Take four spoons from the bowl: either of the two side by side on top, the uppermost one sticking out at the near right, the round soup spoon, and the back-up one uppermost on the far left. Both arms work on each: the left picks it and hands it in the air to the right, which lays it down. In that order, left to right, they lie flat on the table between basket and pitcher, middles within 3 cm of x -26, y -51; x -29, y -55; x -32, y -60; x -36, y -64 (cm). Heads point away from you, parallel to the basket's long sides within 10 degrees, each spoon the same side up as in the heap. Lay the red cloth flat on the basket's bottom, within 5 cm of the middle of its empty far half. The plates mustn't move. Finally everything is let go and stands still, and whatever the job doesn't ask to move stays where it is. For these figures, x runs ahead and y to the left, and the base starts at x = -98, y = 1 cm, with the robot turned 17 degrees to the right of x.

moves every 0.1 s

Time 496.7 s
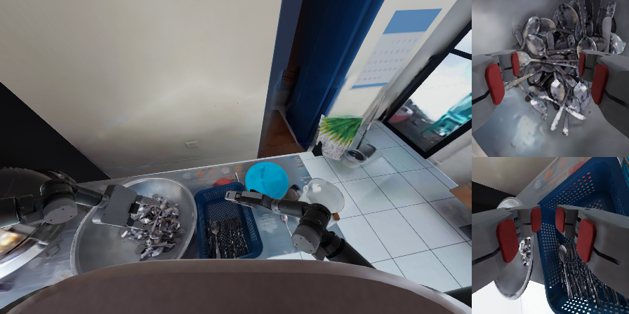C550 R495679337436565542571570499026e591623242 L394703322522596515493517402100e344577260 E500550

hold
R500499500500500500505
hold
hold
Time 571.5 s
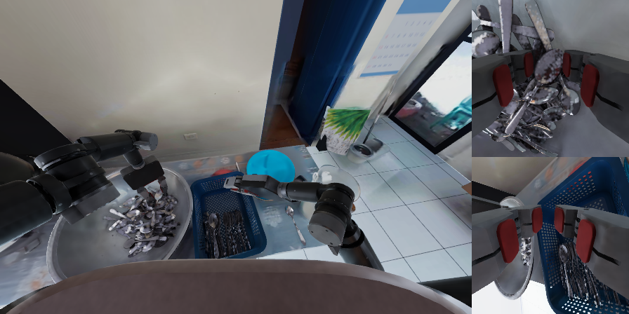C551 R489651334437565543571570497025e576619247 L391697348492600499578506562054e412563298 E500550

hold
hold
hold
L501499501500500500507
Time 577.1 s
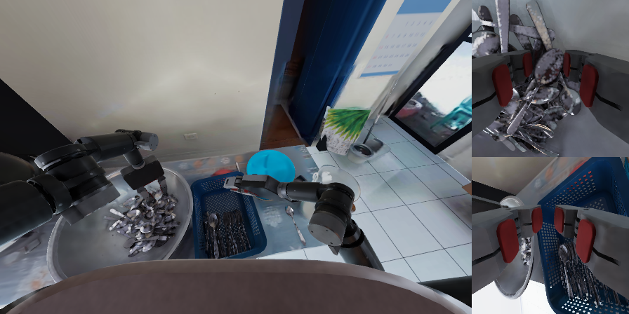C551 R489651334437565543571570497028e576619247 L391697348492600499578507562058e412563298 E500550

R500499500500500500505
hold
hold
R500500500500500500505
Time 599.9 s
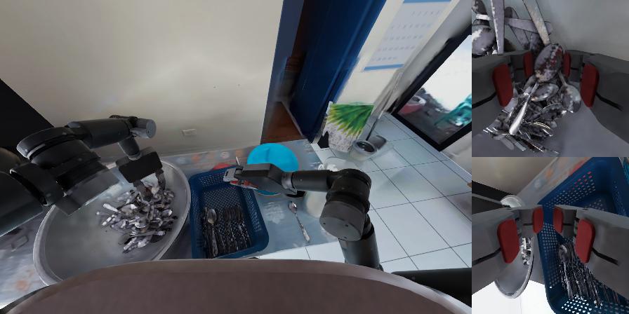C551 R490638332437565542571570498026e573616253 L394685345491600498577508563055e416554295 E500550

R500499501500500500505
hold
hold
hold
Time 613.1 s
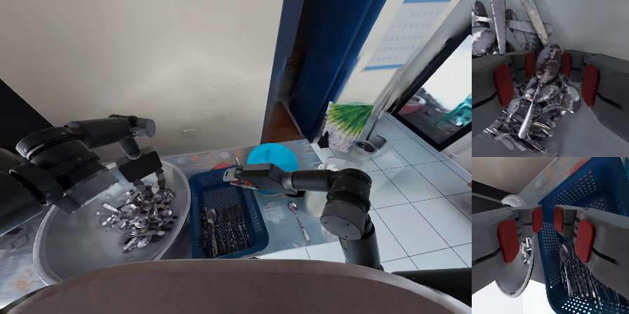C551 R490638332436565542571571498026e573616253 L394685345491600498577508563046e416554295 E500550

hold
hold
hold
hold
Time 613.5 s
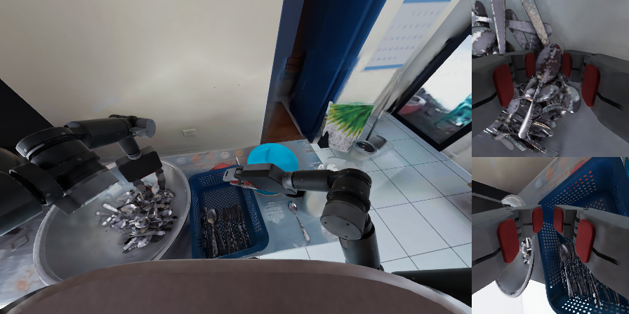C551 R490638332436565542571571498027e573616253 L394685345491600498577508563046e416554295 E500550

R500500500500501500506
hold
L500500500
L501501500
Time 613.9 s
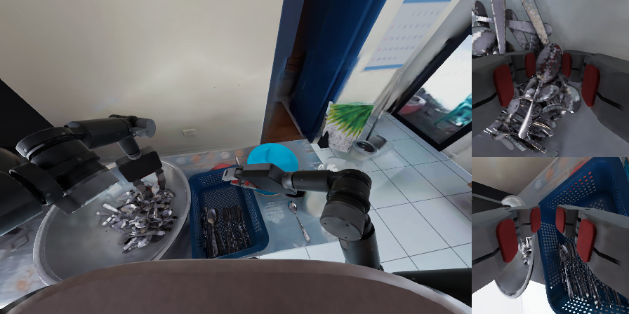C551 R490637332437565542571571498030e573616253 L394685345491600498577508563046e416554295 E500550

L500501501
L500500500
L500500500
R501500500500500500505 L501499500
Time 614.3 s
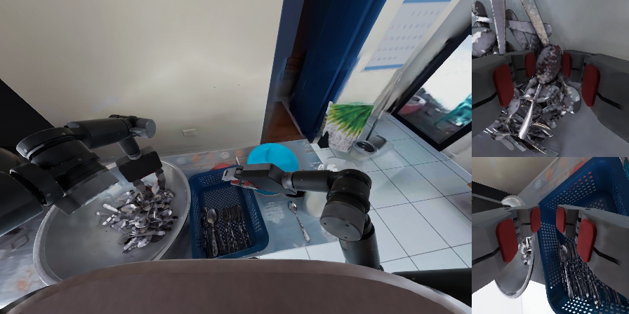C551 R490637332437565542571571498031e573616253 L394685345491600498577508563046e416554295 E500550

L500498500
hold
L500499501500502500500
L501499501500503500500
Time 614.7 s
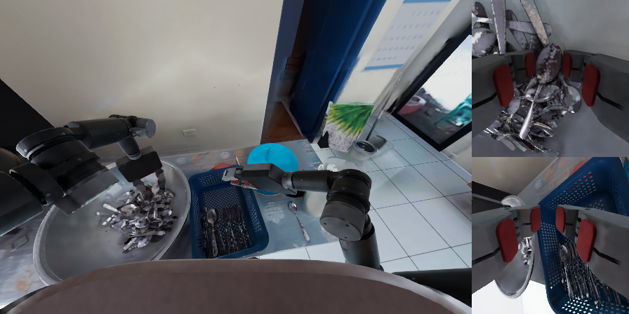C551 R490637332437565542571571498029e573616253 L394685345491600498578508562046e416554295 E500550

L501500500500503500500
L501500500500504500500
R500499500500500500506 L500500500499504500496
L500499501499503500500
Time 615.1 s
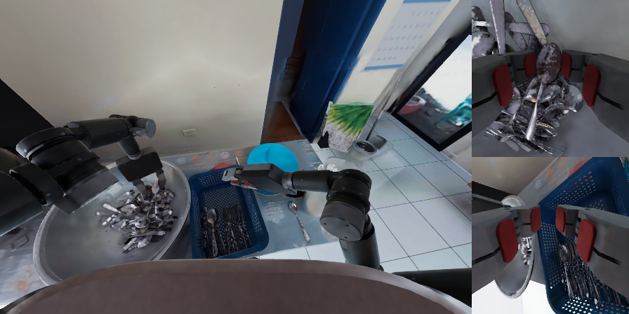C551 R490637332437565542571571498027e573616253 L394685345491600498581508558041e415554295 E500550

L500499501500503500509
L500500500500504500500
hold
L500499500500500500505
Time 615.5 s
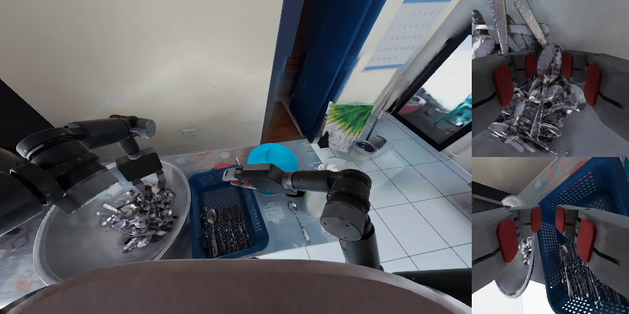C551 R490637332437565542571571498029e573616253 L394685345491600498583509554039e415554295 E500550

hold
hold
hold
hold
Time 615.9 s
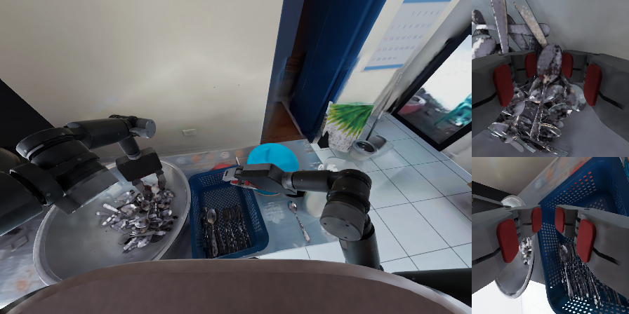C551 R490637332437565542571571498025e573616253 L393685345491600498583509555039e415554295 E500550

hold
R500500500500500500506
hold
hold
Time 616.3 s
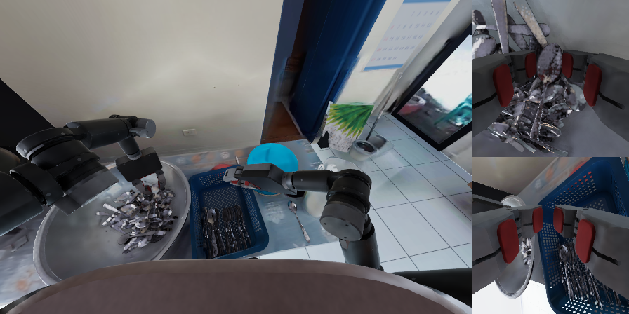C551 R490637332437565542571571498023e573616253 L393685345491600498583509555039e415554295 E500550

hold
hold
hold
hold
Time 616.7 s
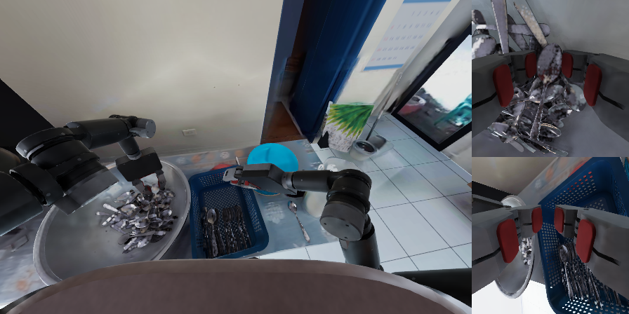C551 R490637332437565542571571498028e573616253 L393685345491600498583509555039e415554295 E500550

hold
hold
hold
R500499500500500500505
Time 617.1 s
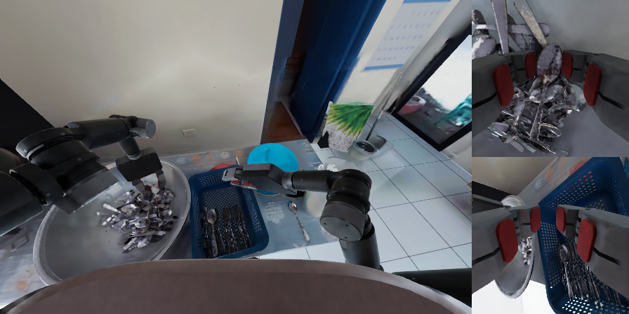C551 R490637332437565542571571498031e573616253 L393685345491600498583509555039e415554295 E500550

hold
hold
hold
hold
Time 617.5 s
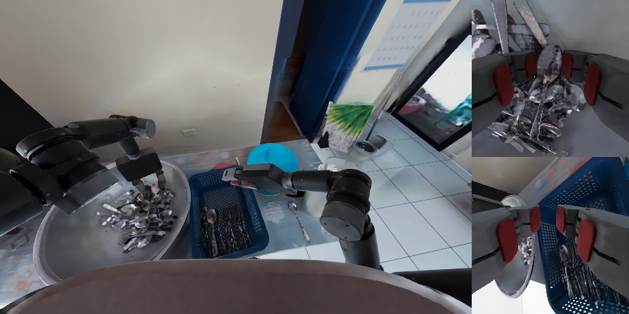C551 R490637332437565542571571498030e573616253 L393685345491600498583509555039e415554295 E500550

hold
hold
R500500500500500500505
hold
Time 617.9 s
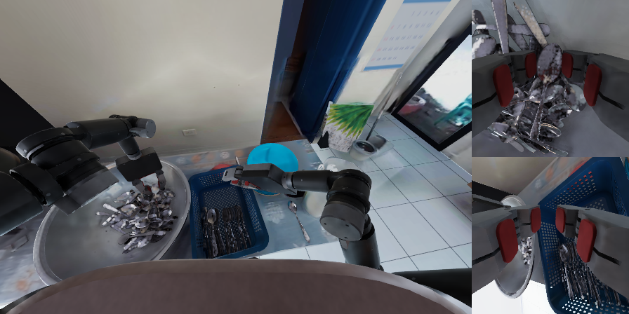C551 R490637332436565542571571498027e573616253 L393685345491600498583509555039e415554295 E500550

hold
hold
hold
hold
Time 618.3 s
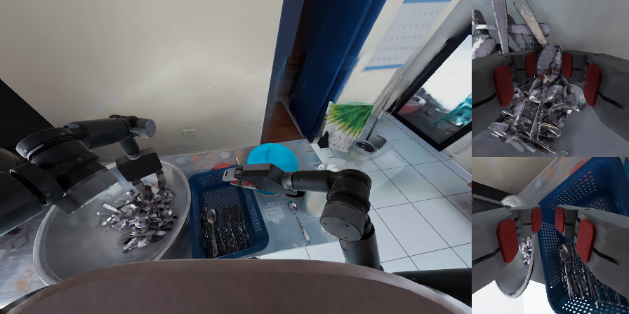C551 R490637332436565542571571498025e573616253 L393685345491600498583509555039e415554295 E500550

hold
R501499500500500500506
hold
hold
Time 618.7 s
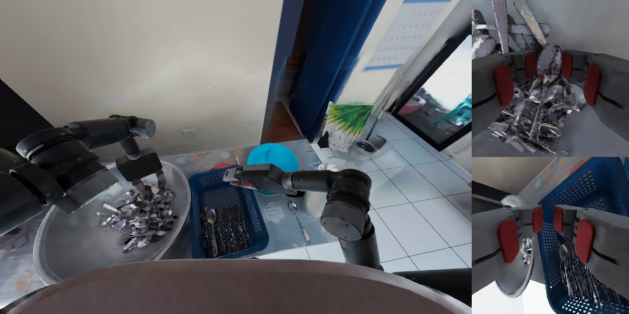C551 R490638332437565542571571498027e573616253 L393685345491600498583509555039e415554295 E500550

hold
hold
hold
hold
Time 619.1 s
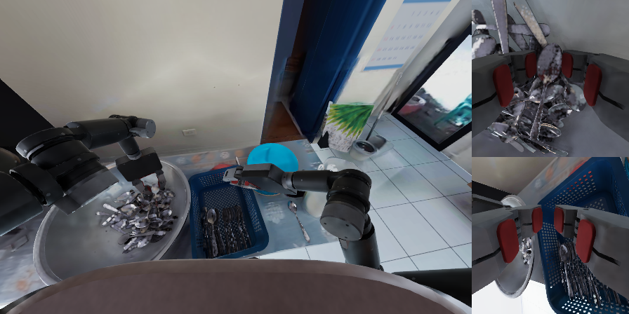C551 R490638332437565542571571498028e573616253 L393685345491600498583509555039e415554295 E500550

hold
hold
hold
hold
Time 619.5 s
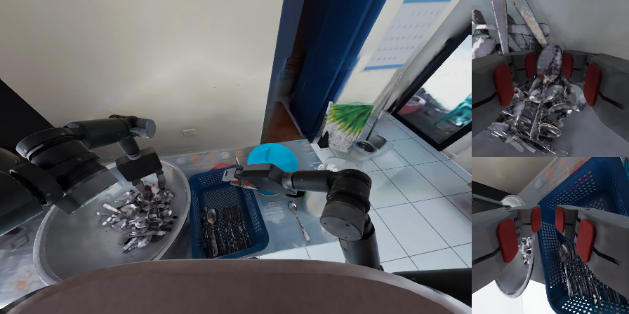C551 R490638332437565542571571498028e573616253 L393685345491600498583509555039e415554295 E500550

hold
hold
hold
R500500500500500500505
